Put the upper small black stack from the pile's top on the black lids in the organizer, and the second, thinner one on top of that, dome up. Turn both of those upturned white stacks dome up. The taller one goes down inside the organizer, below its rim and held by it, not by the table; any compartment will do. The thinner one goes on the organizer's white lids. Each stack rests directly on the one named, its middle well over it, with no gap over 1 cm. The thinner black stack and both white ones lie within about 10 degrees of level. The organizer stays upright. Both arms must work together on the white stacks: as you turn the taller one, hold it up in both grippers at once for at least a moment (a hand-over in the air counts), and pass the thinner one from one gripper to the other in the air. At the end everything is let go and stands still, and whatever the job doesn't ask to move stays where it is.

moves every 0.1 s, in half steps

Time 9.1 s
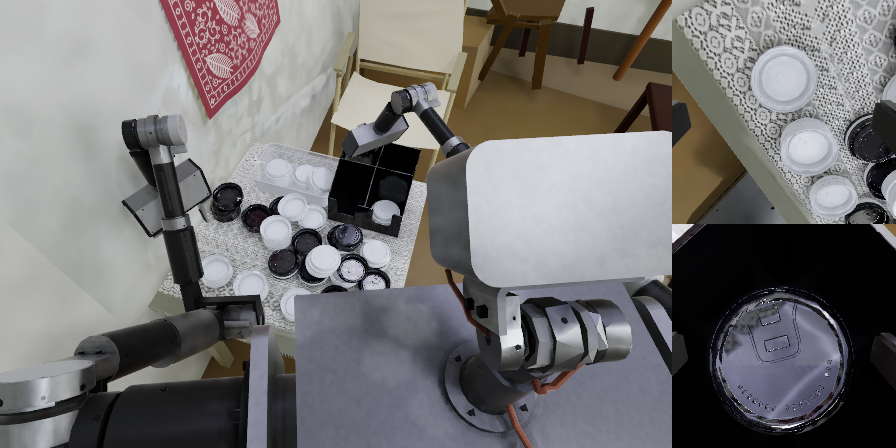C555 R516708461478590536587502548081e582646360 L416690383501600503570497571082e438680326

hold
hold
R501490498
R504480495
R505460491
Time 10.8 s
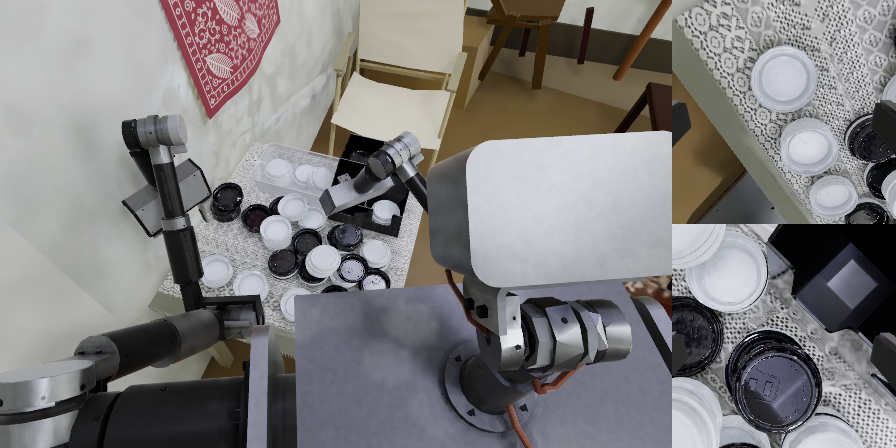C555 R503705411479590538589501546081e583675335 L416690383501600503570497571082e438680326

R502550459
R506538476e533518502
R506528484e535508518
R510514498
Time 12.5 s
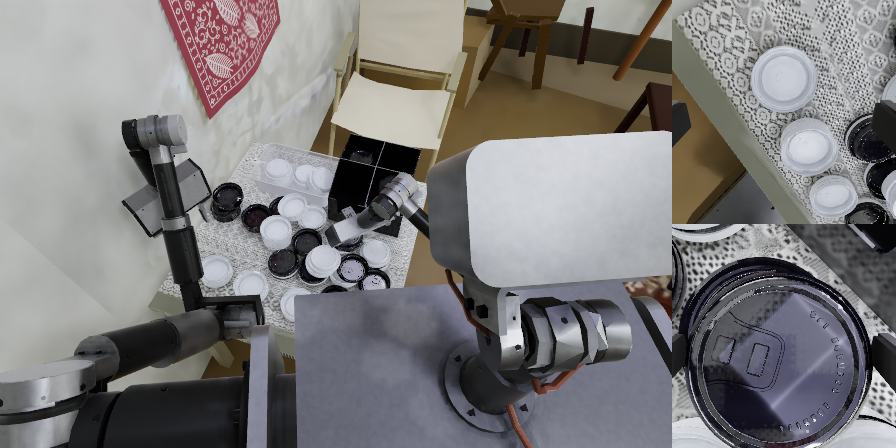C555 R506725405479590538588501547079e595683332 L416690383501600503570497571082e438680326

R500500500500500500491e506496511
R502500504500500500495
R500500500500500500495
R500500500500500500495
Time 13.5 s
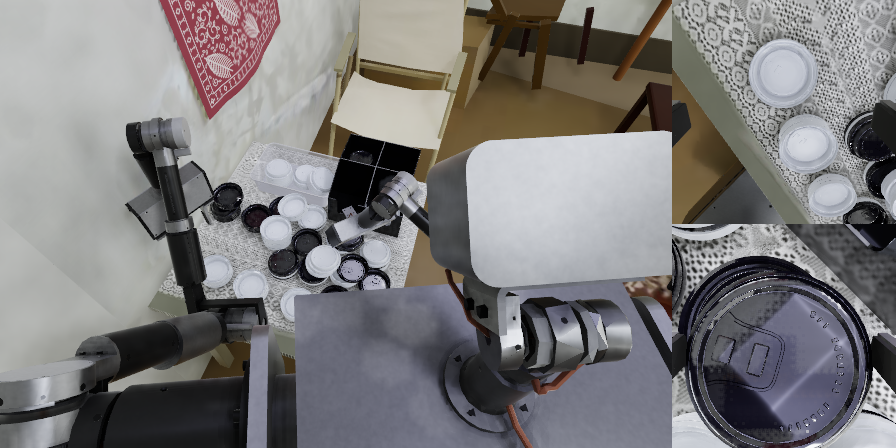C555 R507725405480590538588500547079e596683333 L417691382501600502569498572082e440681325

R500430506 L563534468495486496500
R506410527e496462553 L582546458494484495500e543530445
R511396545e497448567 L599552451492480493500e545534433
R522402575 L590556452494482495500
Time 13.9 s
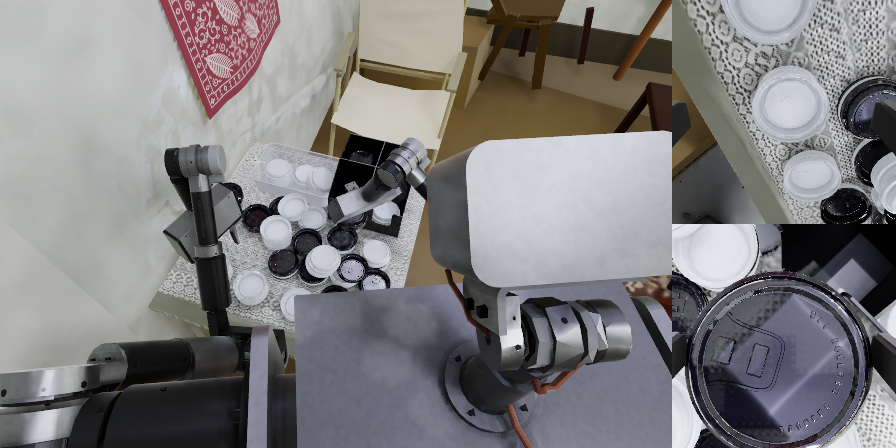C555 R508706409479590538588501547079e595676342 L434700373505600499558499581082e450687314

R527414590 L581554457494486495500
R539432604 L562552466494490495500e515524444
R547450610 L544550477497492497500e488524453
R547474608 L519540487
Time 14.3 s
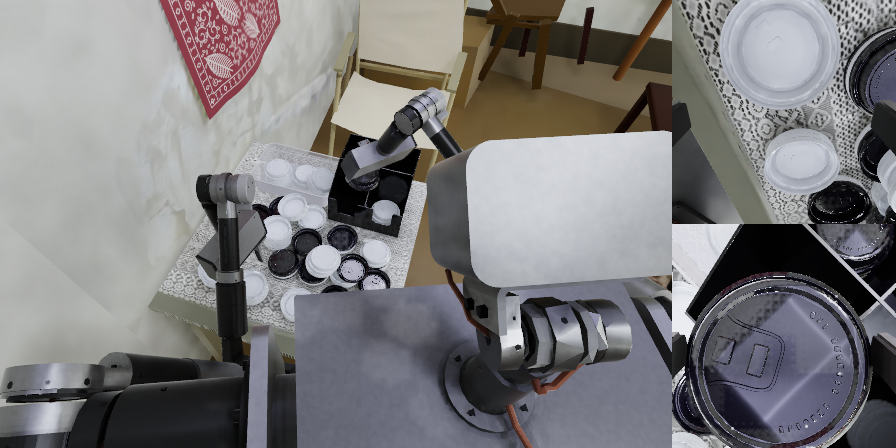C555 R517692433479590538588500547079e596663355 L449712367508600496550499587082e455692302

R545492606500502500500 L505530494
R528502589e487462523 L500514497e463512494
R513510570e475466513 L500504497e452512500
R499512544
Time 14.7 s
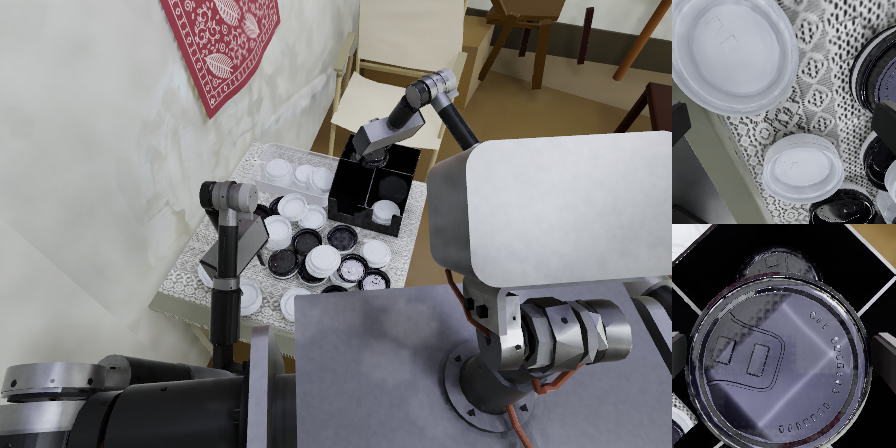C555 R523694451480590538589501546079e595656360 L449715366508600496550499587082e450694299

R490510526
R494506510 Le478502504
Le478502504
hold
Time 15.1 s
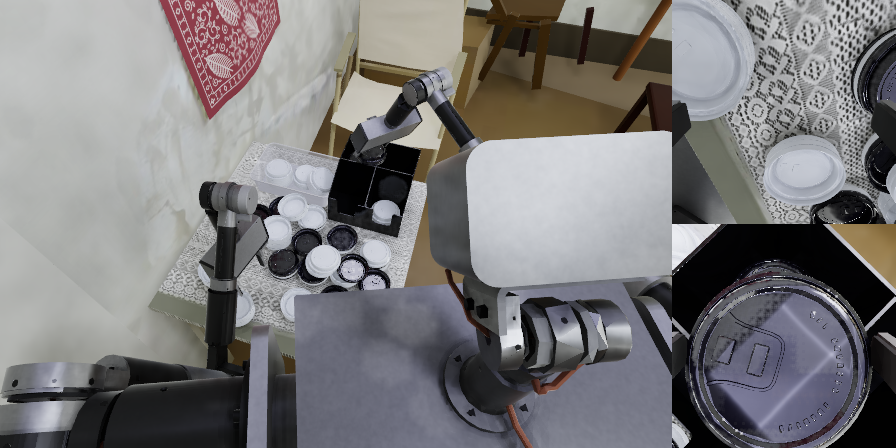C555 R522695453480590538589500546079e594653361 L449715366508600496550499587082e447694299

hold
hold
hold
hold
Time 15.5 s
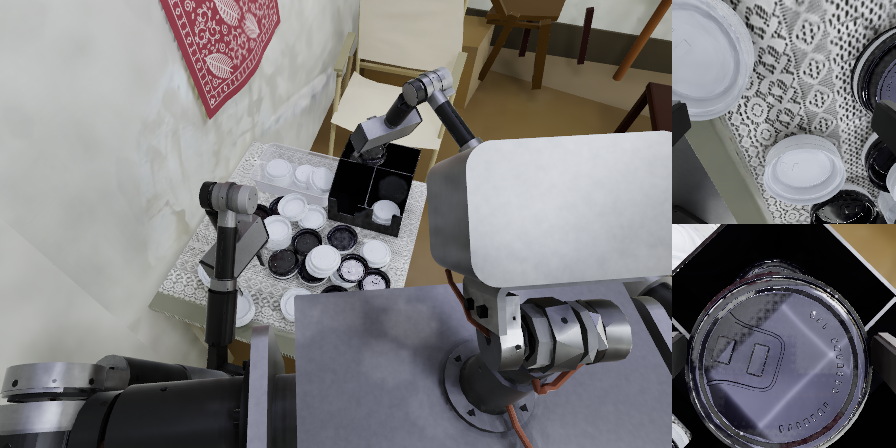C555 R522695453480590538589500546079e594653361 L449715366508600496550499587082e447694299

hold
hold
hold
R496498507 L497498497498508499500
R491498513 L494498492497518497500
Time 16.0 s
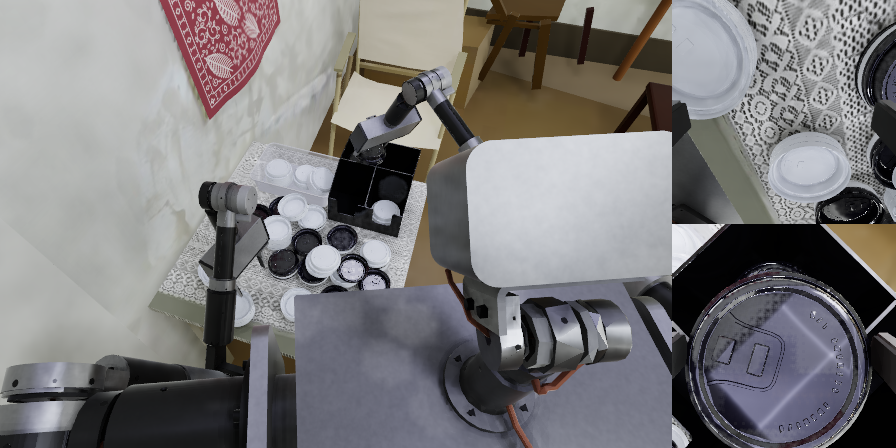C555 R521695454480590538589500546079e593652362 L449715365509599495554500584082e445695300

R483496525 L486494482496534499500
R478494534 L480492474494548498500e432504507
R480502525 L475492470494556495500e424502508
R488514516497500500500 L471492469494560495500
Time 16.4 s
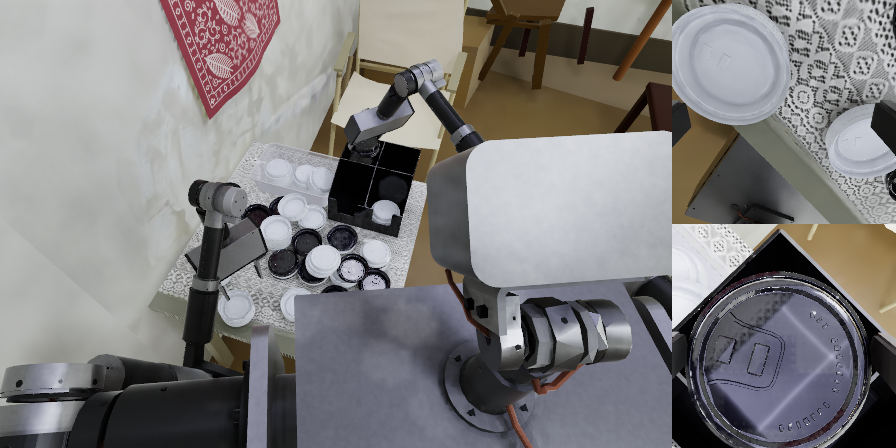C555 R518694460480590538589500546079e588645364 L446714360509599488578501563082e435695301

R496528505 L473492471493558496500
R501538490 L473492471494558498500
R502542494 L480502474497546497500
R500538503 L484514478496532499500
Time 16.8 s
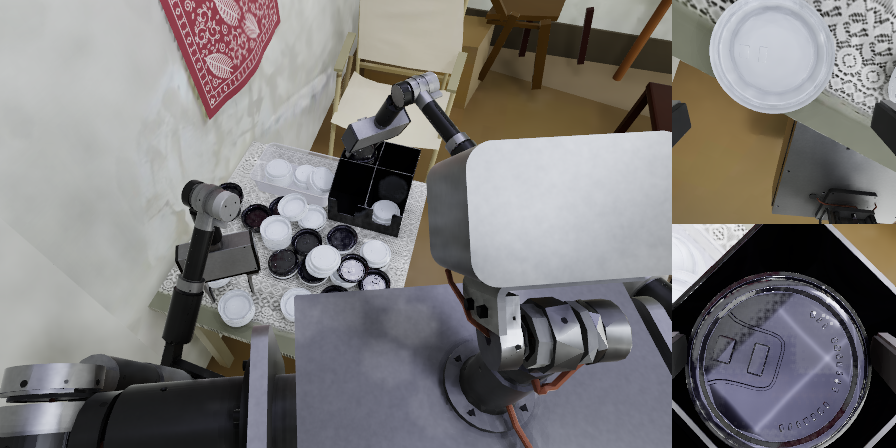C555 R517702460479590537589502546079e586647361 L440713354505598481597500523082e424695301

R499528504 L492520485496518499500
R498520506 L497524492
R497510503500500500514 L500516494
L498504496
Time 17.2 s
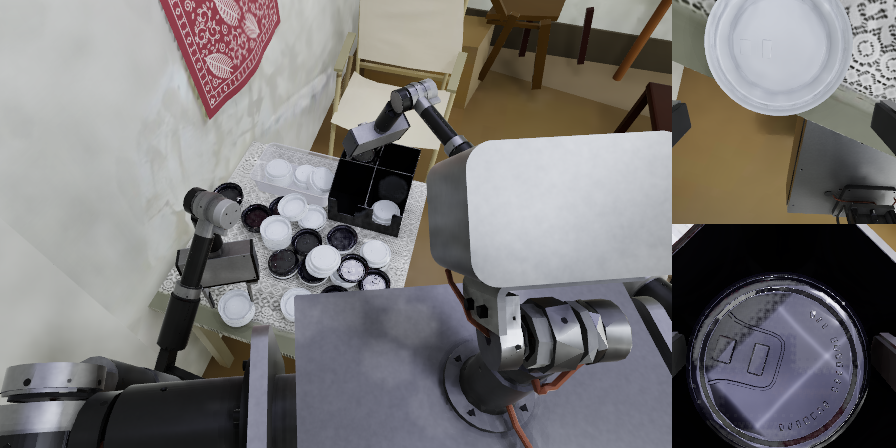C555 R517706461479591537589502546080e585646361 L440716352504598479598500518082e421696298

hold
hold
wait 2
L500508494
L501518487
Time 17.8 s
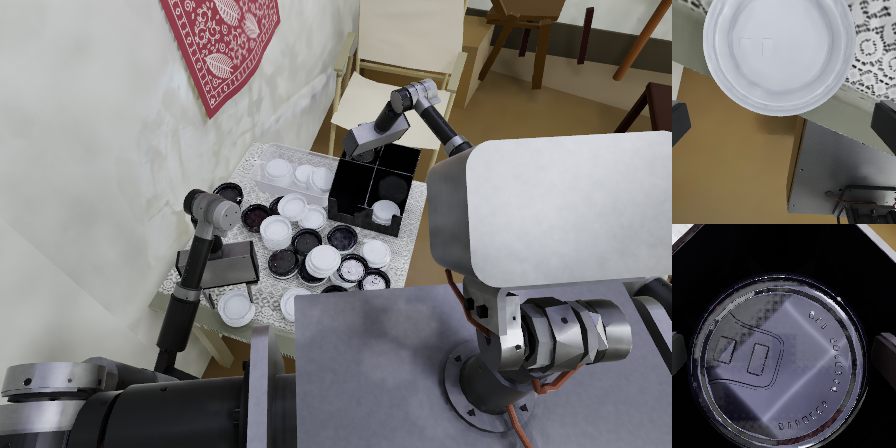C555 R517706461479591537589501546081e585646361 L440717351504598479598500518082e420696297

L499534480
L500548476
L499544489
L497536503
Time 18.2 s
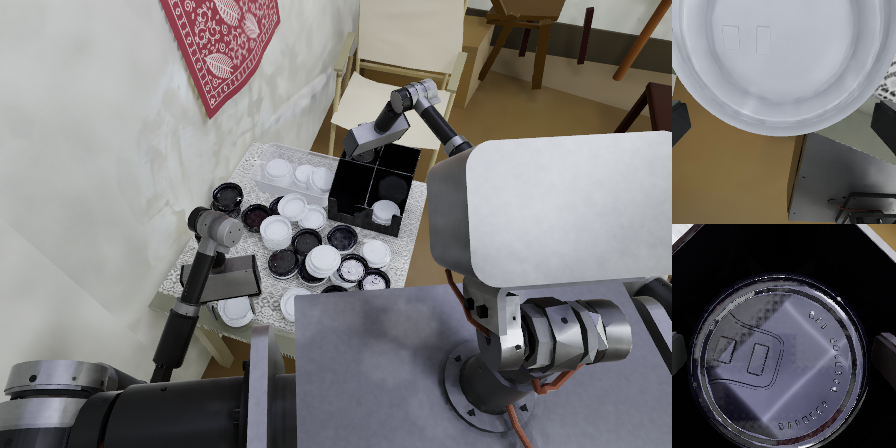C555 R517706461479591537589501546081e585646361 L440726348504598479598499518082e419698290

L495520514e510502498
L497508516e515500508
L501504511500500500495
L500502503500500500495
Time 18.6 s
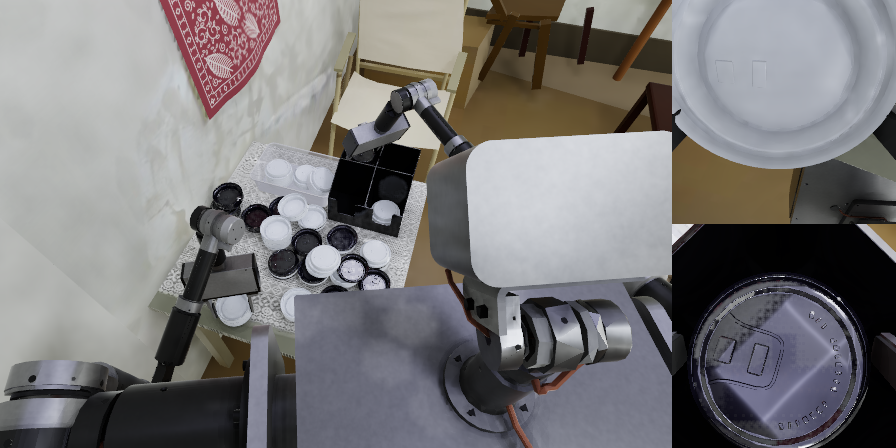C555 R517706461479591537589501546081e585646361 L438728351503598479598501518079e419698291

L500500500500500500491
L500500500500500500495
L500500500500500500491
L500500500500500500495
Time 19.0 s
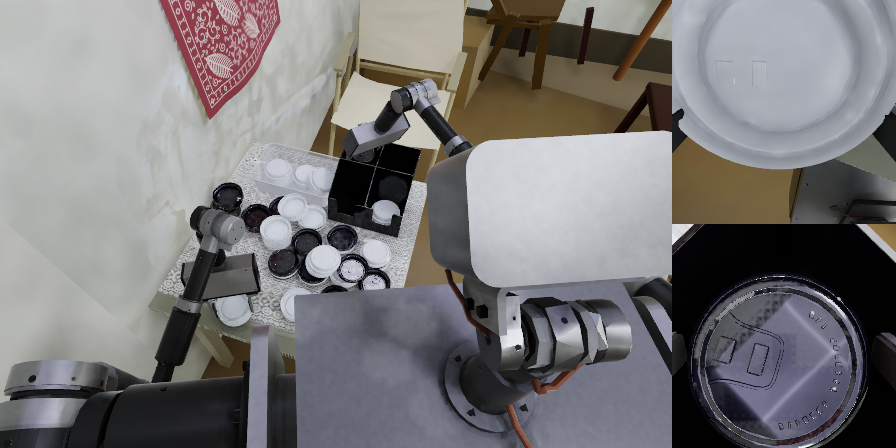C555 R517706461479591537589501546081e585646361 L438728351503598479598501518078e419698291

L500500500500500500495
L500500500500500500495
L500500500500500500505
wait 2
R503488497 L499486502
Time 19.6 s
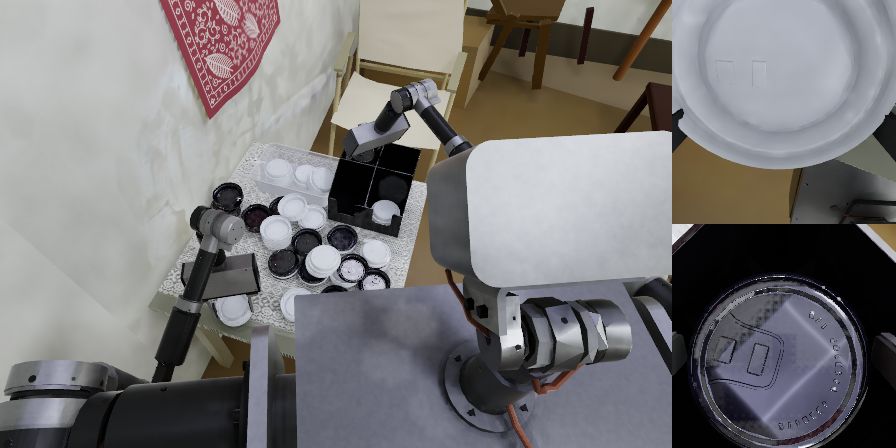C555 R517706460479591537589501546081e586646361 L438728351503598479598501518078e420697292

R505476497 L499470504
R507452492502498504500 L501440514
R508434485 L501418520501500498500
R508436470505492518500 L523406528502498486500
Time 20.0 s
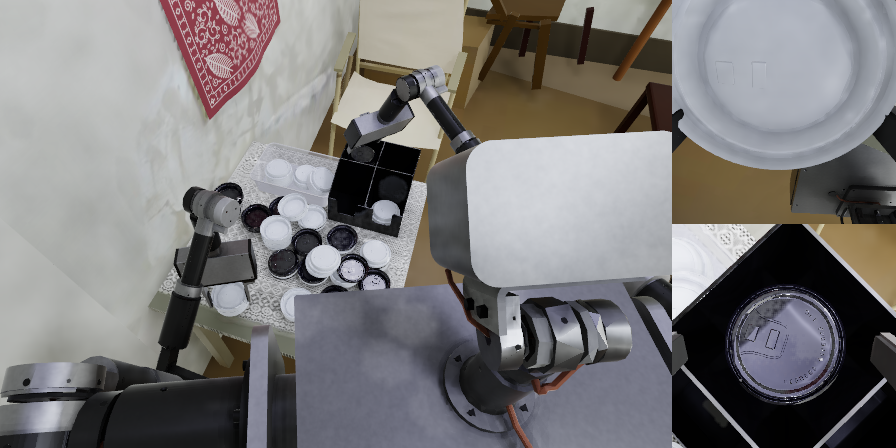C555 R517694457474589538587505549081e589651360 L439715353505597478598499517078e424695300

R504440456510484531500 L543404535500496476500
R507460434513478543500 L570418538499494462500
R509484417513472554500e568634405 L593428539498492451500
R508486412517470560500e558624389 L599442542498492445500
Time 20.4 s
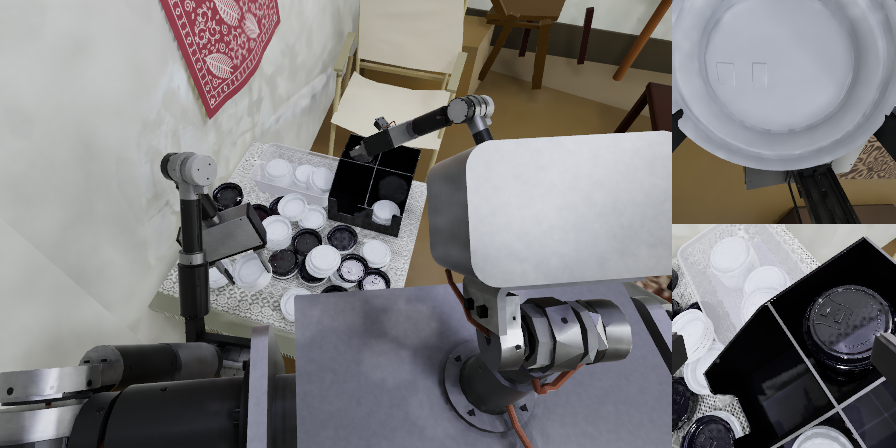C555 R517685445443573538573524564081e602671349 L452699360531593478594474521079e438690312

R512502407514470560500 L598452546497490439500
R514502403514470560500 L590462552497490436500e529486515
R517504405514472557500 L583474557496490435500e503494505
R516504403514470560500 L570482559493488435500
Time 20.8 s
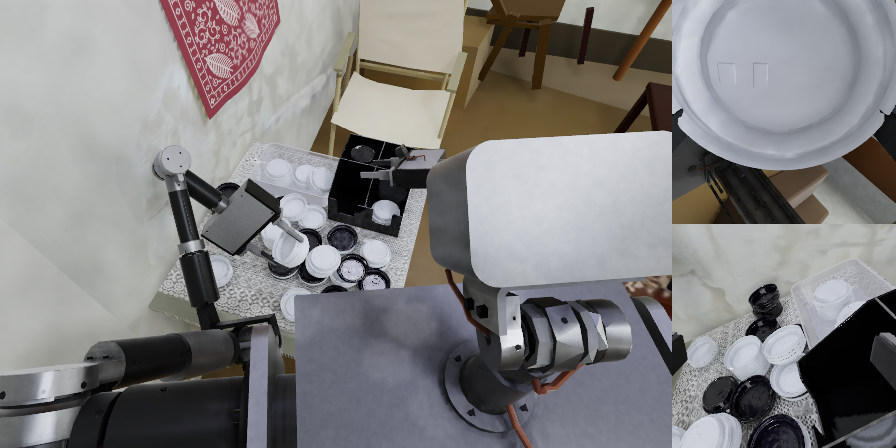C555 R519681422407526524534542584081e610691323 L475690372576562480565430529079e447686316

R513506400514468560500 L572486561494490434500
R510506410511472555500 L572484561496490432500e500502494
R505504419510474552500 L572484561493490432500e487506494
R488502438508480539500 L559490551493492441500
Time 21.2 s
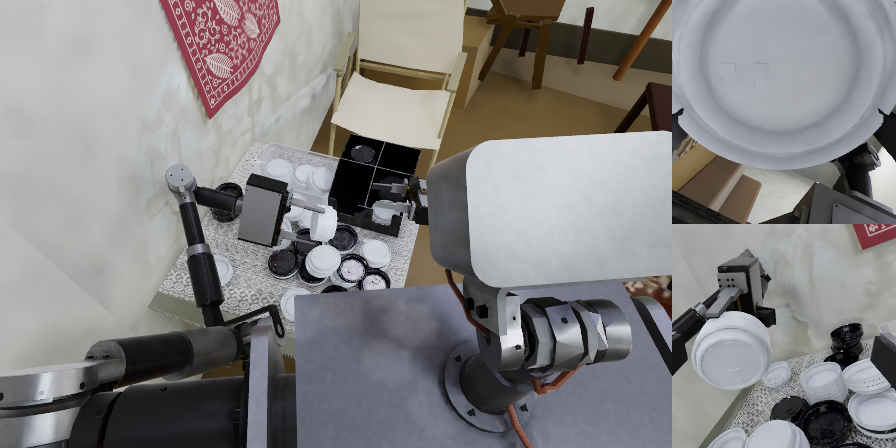C555 R521682405401489506501540592081e608695312 L490686385596521484525410534079e449685315

R473504458503488524500 L553492546494494449500
R472498478502494513500 L538492533496496465500e485500505
R474502493 L523494520499498480500e473508497
R484500497 L510500506499500492500
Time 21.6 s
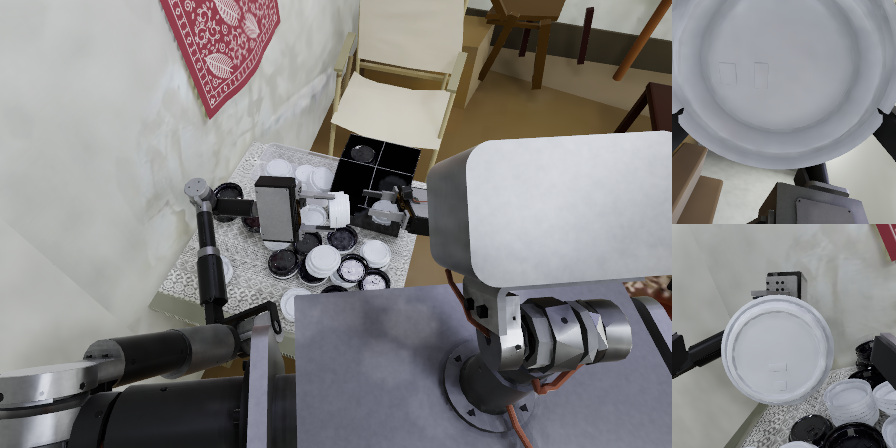C555 R516682399403477501492538592081e603694311 L498684392599492488497407537079e448685317

R496500499
hold
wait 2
R492496501
R482490500
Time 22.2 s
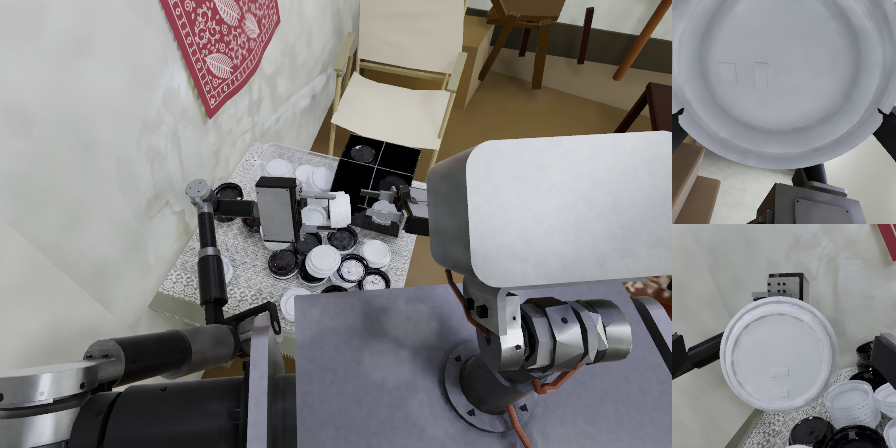C555 R515682399403477501492538592081e602694311 L499684393599492488497407538079e448685317

R463488500501500498500
R449490498
R454498492
R463510491
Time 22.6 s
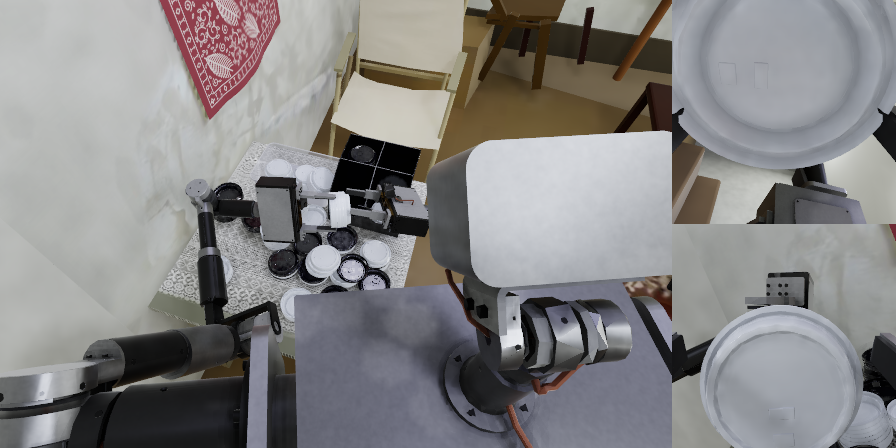C555 R505681398402478501492538592081e598693311 L499684393599492488497407538079e448685316

R478514491e504502498
R489514491e515506498
R494510495500500497495
R498504499498500499495
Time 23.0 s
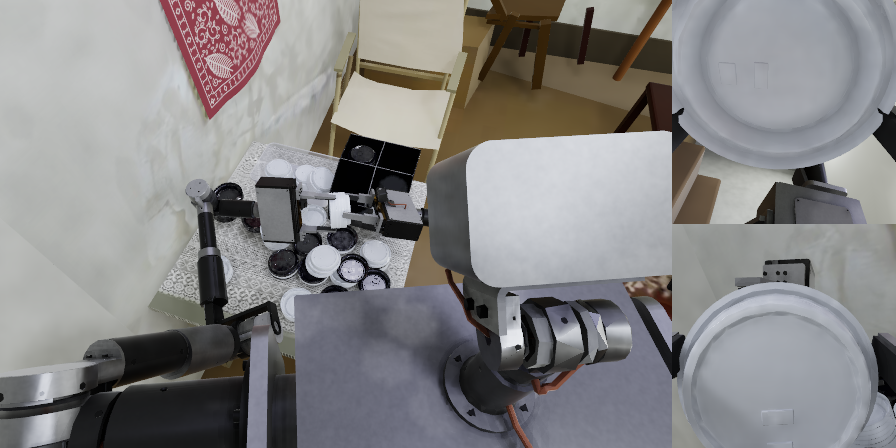C555 R502683397402478501493538592079e599693311 L499684392599492488497407538079e448685316

R500500500500500500491
R500500500500500500495
R501500498500500500491
R500500500500500500495
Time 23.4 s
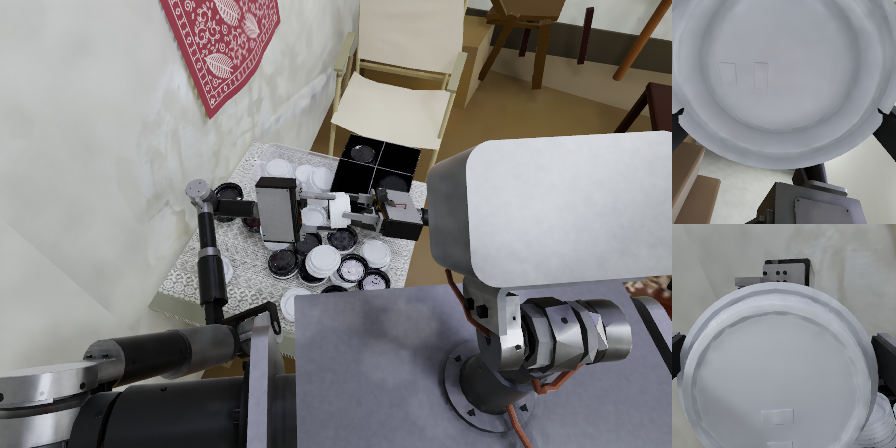C555 R502683397402478501493538592078e599693311 L499684392599492488497407538079e448685316

R500502500500500500495
R500500500500500500495
R500500500500500500505
hold
hold
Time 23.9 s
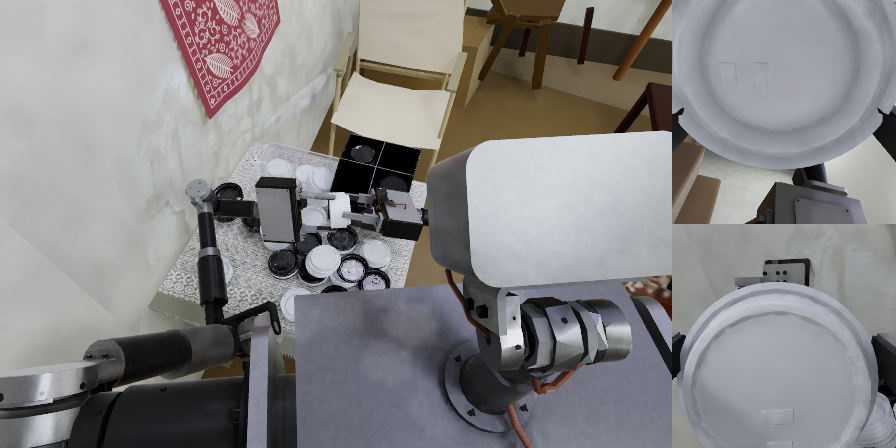C555 R502683397402478501493538592079e599693311 L499684392599492488497407538079e448685316

L499500502500500500514
hold
hold
hold
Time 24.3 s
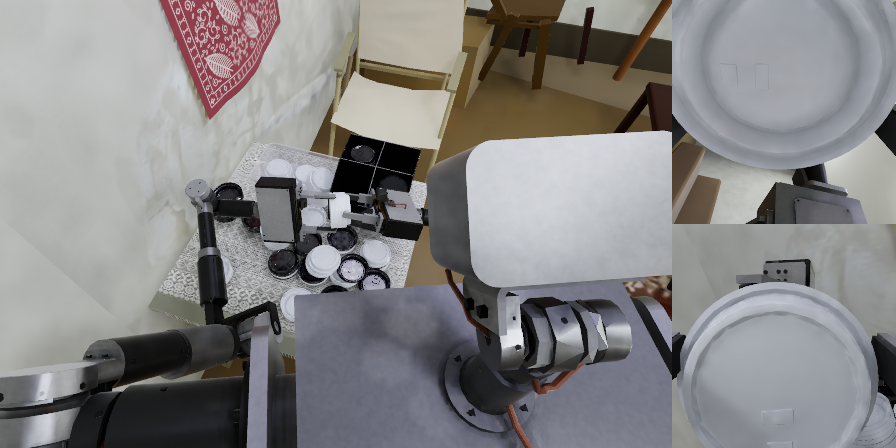C555 R502682397402478501492538592079e599693311 L498684392599492488497407537082e447685316

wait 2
L491500498
L481500497
R500500503501500493500 L468502491503502508500e456512493
R499502507503500484500 L459504486507506514500e440514493
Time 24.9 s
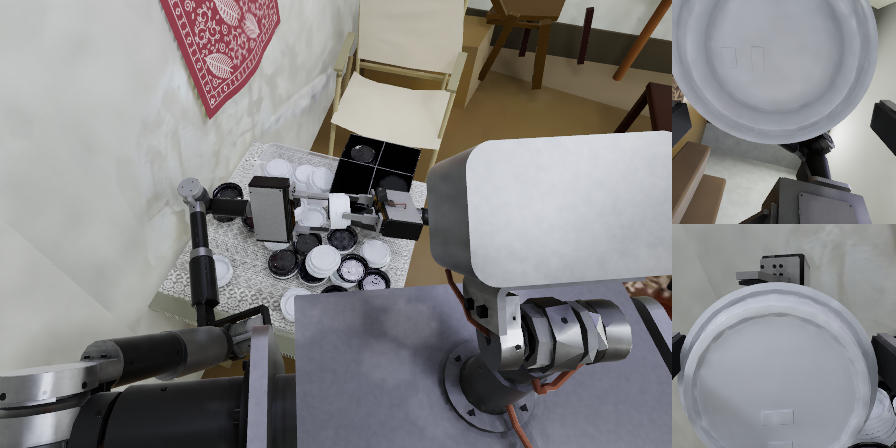C555 R502683397402482501494538592079e600693312 L494684391599495487500406535082e442686316

R498508514509500468500 L459512474514512526500
R498510520514500454500 L464516468519516538500
R500512527517502441500e557490563 L475516465524520545500
R502510531521502433500e552476583 L482516463529522552500e451496510
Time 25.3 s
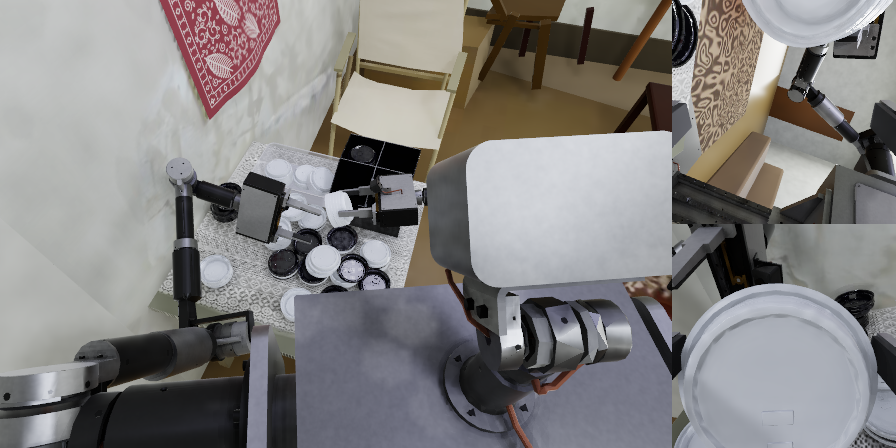C555 R501687402402521501507529595078e608691322 L487688384593527476532407518082e433686317

R502510531521500431500 L483516461531524556500e450494512
R502512537520502432500 L483518459529524555500
R498508538521500433500 L483520459529524555500
R500510537520500435500 L482522457529524555500
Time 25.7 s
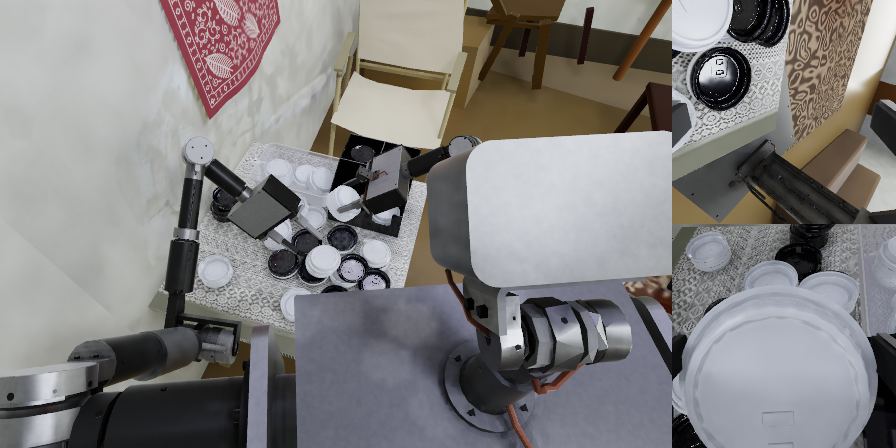C555 R503691409426567508518508598078e610680342 L483692375568568472568428490082e425685319

R498510538520500435500 L481530454529524552500
R497514540520500432500 L480538450528524553500
R497512543519500439500 L479548445528524553500
R497512543518500446500e414422531 L478552441528526553500
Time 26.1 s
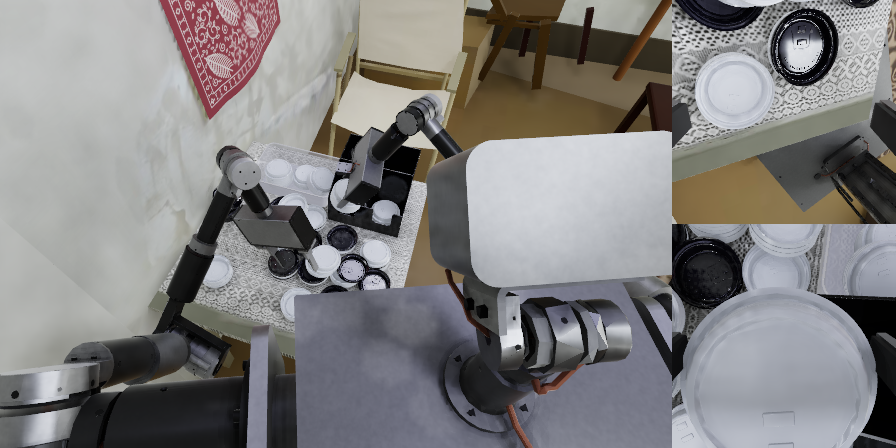C555 R503695417460590517517489598078e599663356 L479699366535592480586460467082e421685320

R503518542512500460500e430442513 L478556443526524549500
R498514538507498477500 L481556449523520544500
R507514535503500487500 L485554460515514532500e491514476
R504510522 L493550472510510519500e498518472
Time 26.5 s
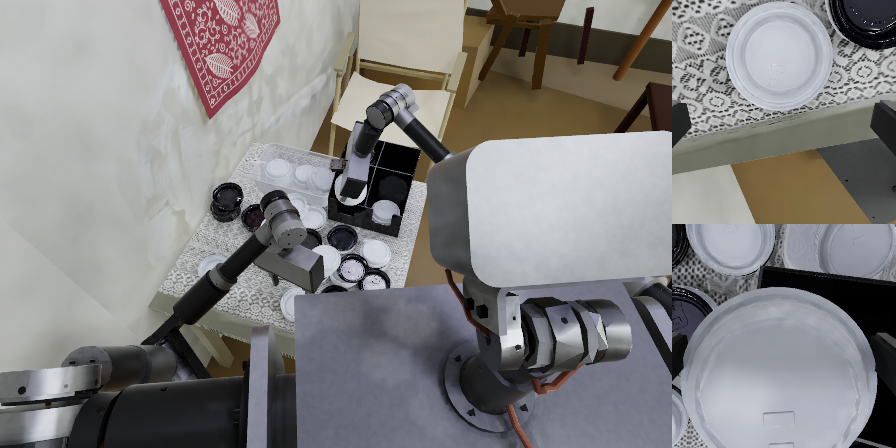C555 R504699426481595523514479597078e588653359 L474712356500600494587497452082e417688315

R504504511e491504492 L495538485505504510500
Re491508489 L499528492
L500516497
L498506499e508506491
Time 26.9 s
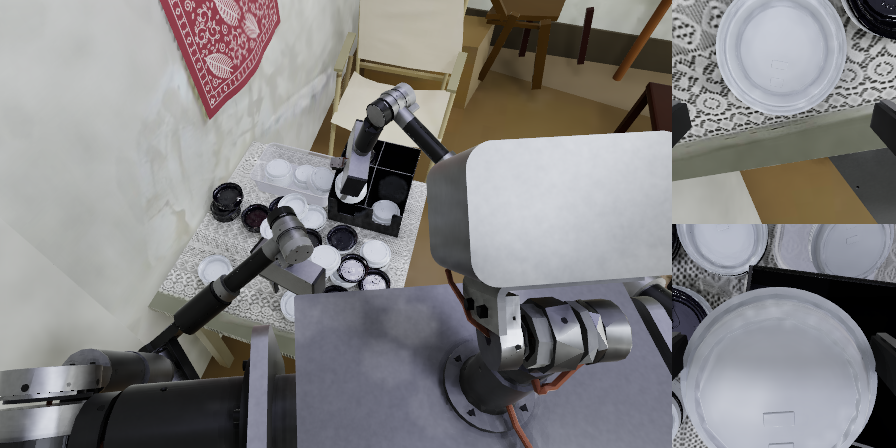C555 R505699427481595523514479597078e587653358 L473717354497600496587500450082e416689312

Le508504494
hold
hold
hold
R501502508 L500506497
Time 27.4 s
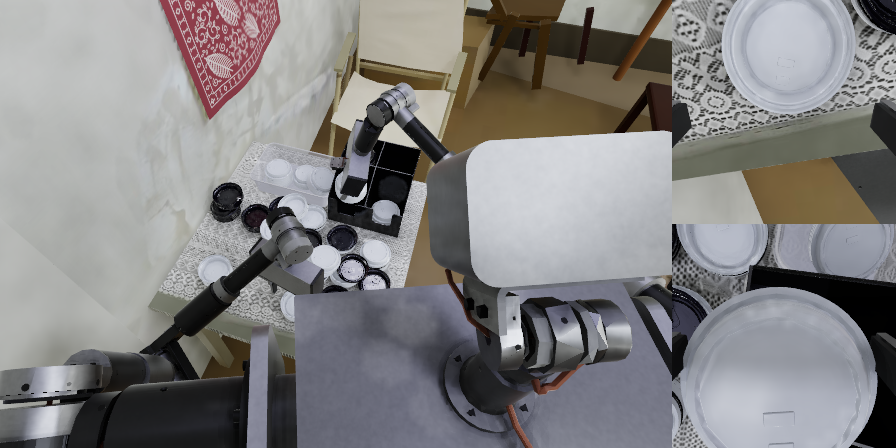C555 R505699427481595523514479597078e587653358 L473718354497600496587501451082e416690312

R500502516 L500512494
R501508523500498500500 L498528487
R502516528497496500500 L498540485e500520457
R503530518 L496544489e504520456
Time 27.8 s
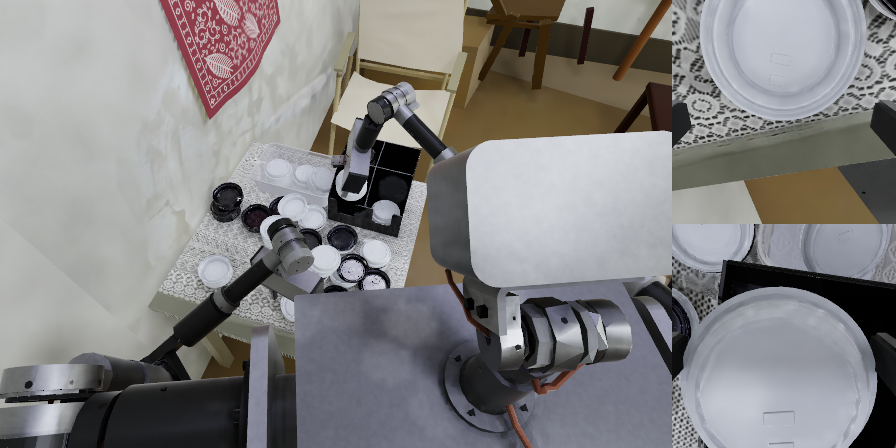C555 R505702432481596522512480597078e586651359 L472724352497600496587501450082e415692307

R502542510 L501544493
R503552503e490520481 L504534501
R503554500e490524478 L505526510
R501554496 L507514514e519508490
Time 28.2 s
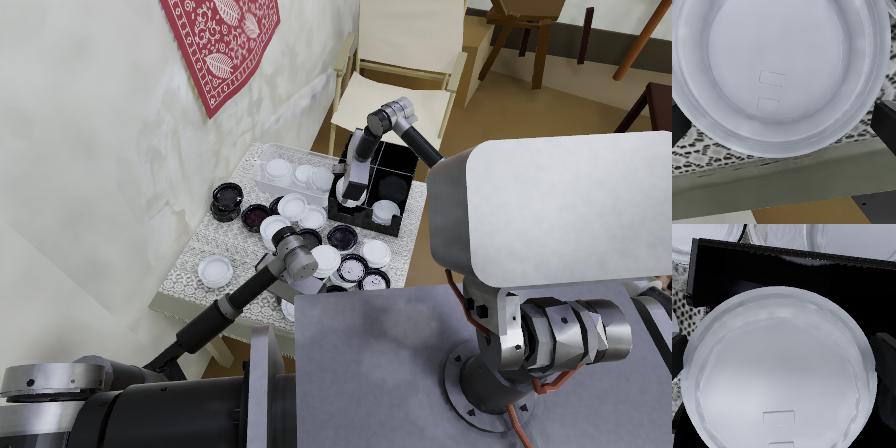C555 R505712433480596522512480597078e584654356 L473731353497600496587501451082e416694303

R503550497 L508506515e526508491
R503544497 L508504507501500498495
R503538497 L502502501501502498495
R501528496 L500500500500500500491
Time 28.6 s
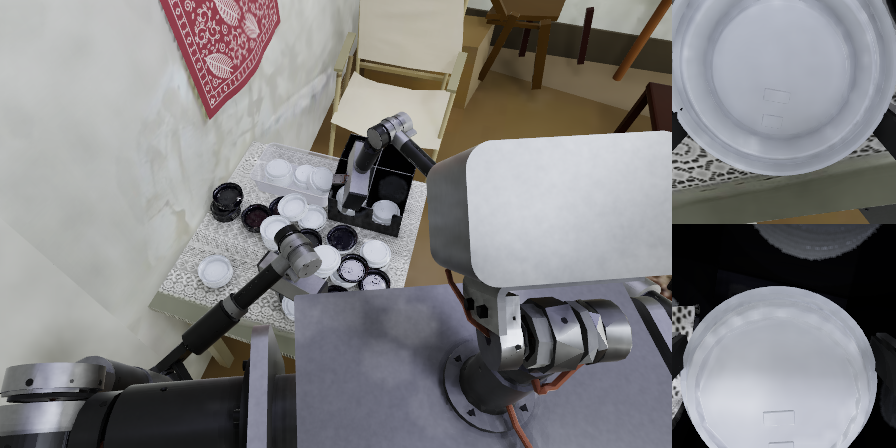C555 R506721432480596522512480597078e584657354 L475732355497600496587500450079e419694302

R503520497 L500500500500500500495
R501512498500500500514 L500500500500500500491e515506489
R500504500 L500500500500500500495e518506489
L501500498498500499495
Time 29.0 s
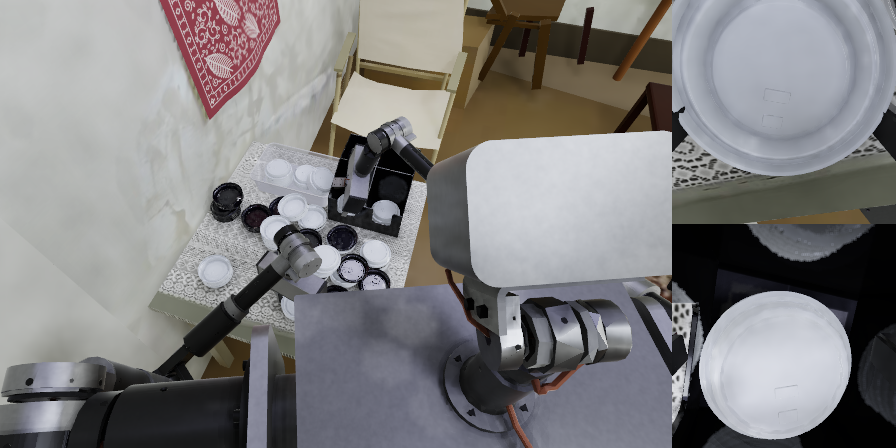C555 R506723432480596522512481597081e585658354 L474732355497600496587501450079e420695301

L500500500500500500495
L500500500500500500505
hold
hold
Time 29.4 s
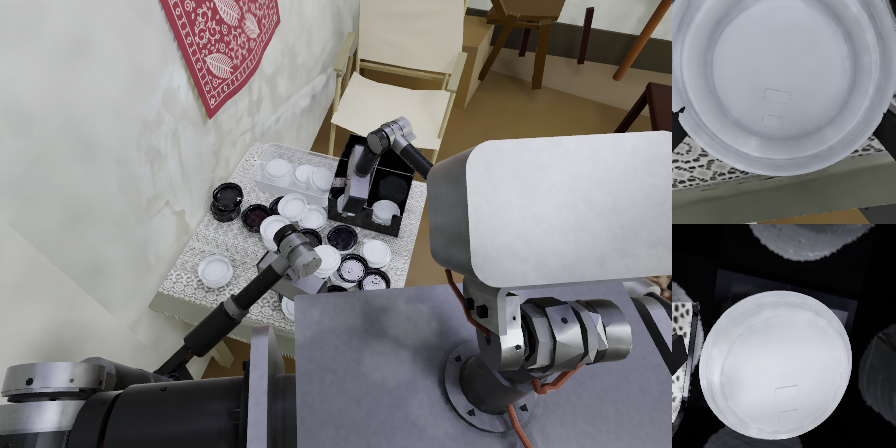C555 R506724432480596522512481597081e585658354 L474732355498600496587500450079e420695301

hold
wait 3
R500490500 L499486502
R500478500 L500472503
R500456500 L505444504498496493500
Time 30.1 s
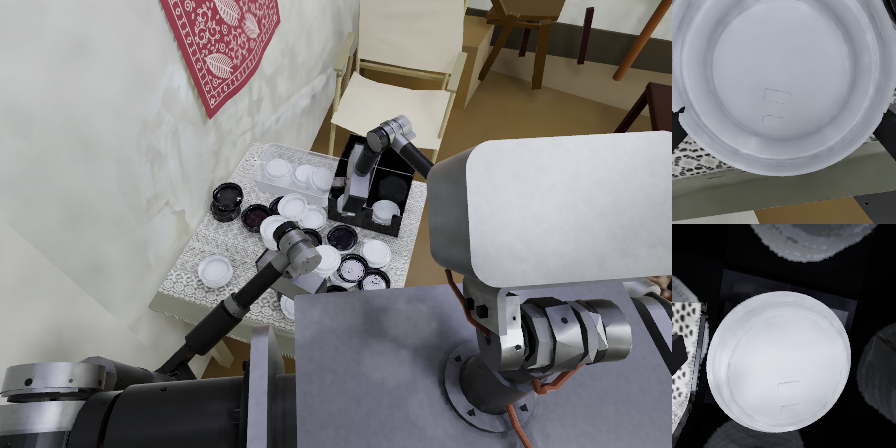C555 R506721431481596521511481597081e585658354 L474727355498600495587499450079e422695303

R501436498500500503500 L506420505495494488500
R504428493497500516500 L514406518491488476500
R509426484493500526500 L522394527488482465500e567486533
R518442473488500540500 L528402541483476456500e572482534
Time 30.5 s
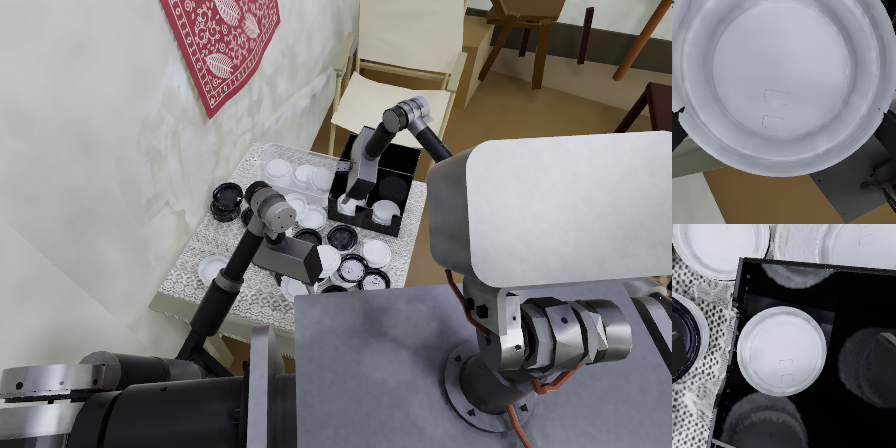C555 R505704428466592518513486598081e591661354 L477707358519597487589477460079e432692309

R523456464485500553500 L534414549478472449500
R527462460484502561500e566586440 L538430554478470446500
R528464456481502564500e553586427 L541442557478470446500
R527468454483500562500 L536460556477470448500e502490513
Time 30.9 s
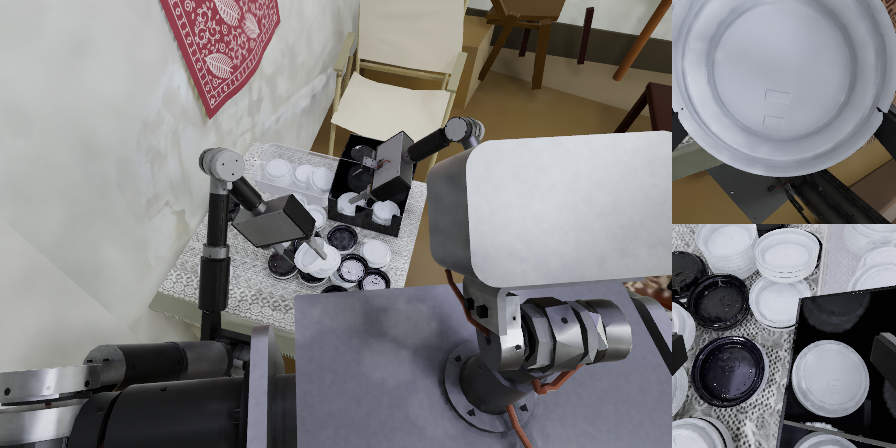C555 R510695419428569507515506599081e604678342 L487693369559578481577438485079e444688314

R528474453481500564500 L533474553475472446500e482500500
R528474453480500562500 L527482551475472446500
R528476453480502562500 L529484552477470445500
R528480453481502564500 L532484552477470445500e503512476
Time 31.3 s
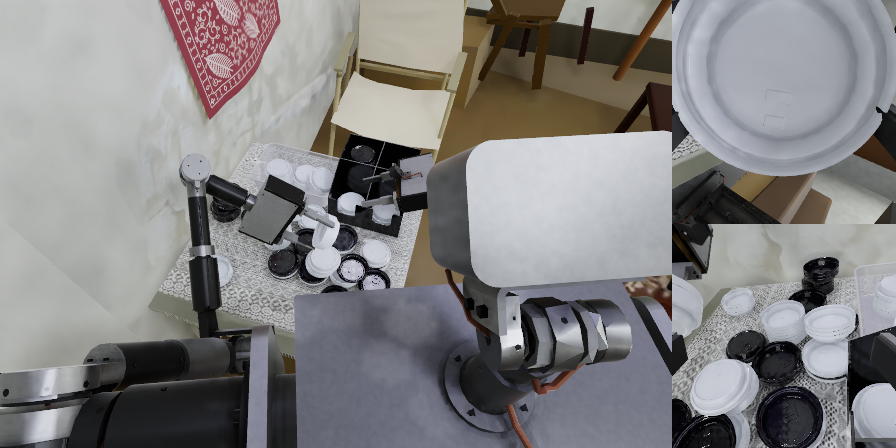C555 R515688411405533501509522597081e608689327 L492689380586549485550414510079e445688313

R528478453480500565500 L532486552474470445500e495514472
R519480458481500558500 L526492547475474449500
R512482462484500552500 L525490544478476452500
R494488471488500538500 L521490534484482464500e499510477
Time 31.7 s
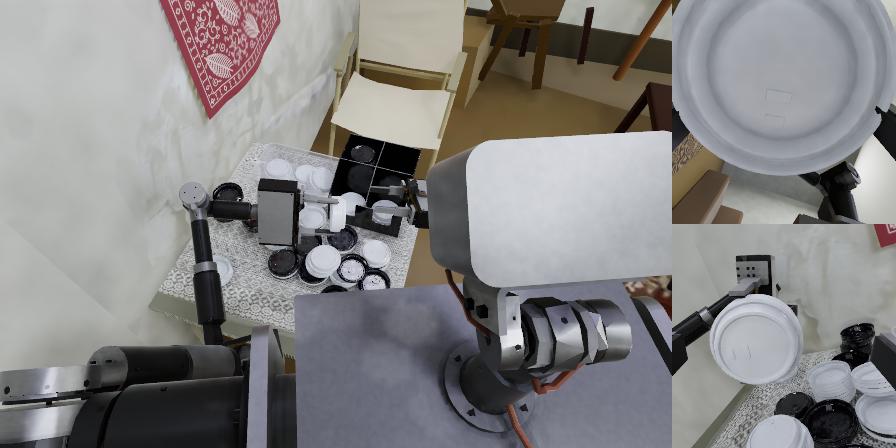C555 R520683402401489500496535594081e603693314 L499686391600509499509406532079e448690307

R480492480492500525500 L516494522487488475500e479514479
R475496486497500513500 L506504508494496492500
R474498496 L500504500
R486500498 Le476506494
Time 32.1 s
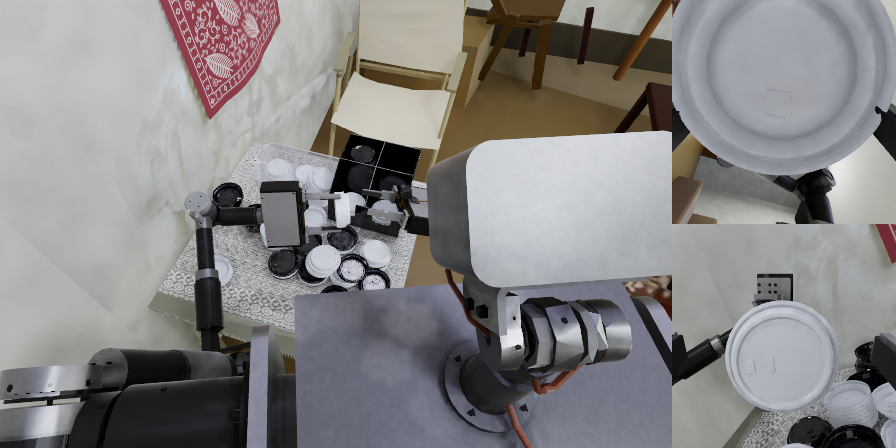C555 R516682399403477501492538592081e598693310 L501684394600498504497407537079e446692304

Re510502501 Le476506494
Re511504502 L500504497
hold
hold
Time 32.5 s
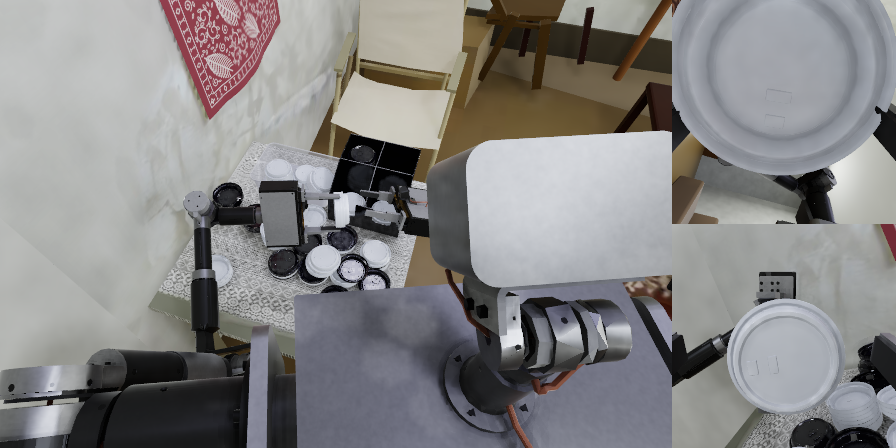C555 R514682399403477500491537592081e599693310 L501685393600499504498407537079e443693304

hold
hold
hold
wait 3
R490496502
